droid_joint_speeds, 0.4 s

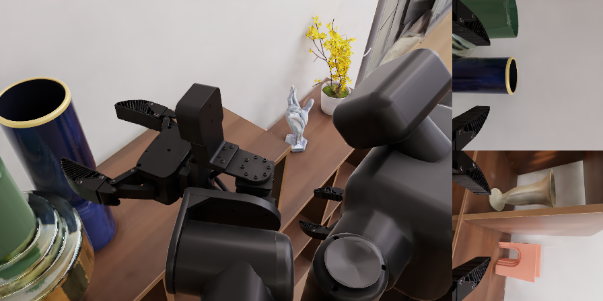R joints 24 -57 62 -121 -12 -23 -57, 220 -132 160, 93 21 -29, 21 -98 -2, 105. L joints 85 72 135 -163 134 12 74, 360 315 688, 97 25 0, 25 -97 0, 105. Camera -37 497 1077, 44 -52 -73, -77 -64 0

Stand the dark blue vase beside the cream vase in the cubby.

[0.16, -0.12, -0.13, 0.02, 0.08, -0.20, -0.10, 0.00, 0.00, 0.00, 0.00, 0.00, 0.00, 0.00, 0.00, 0.00]
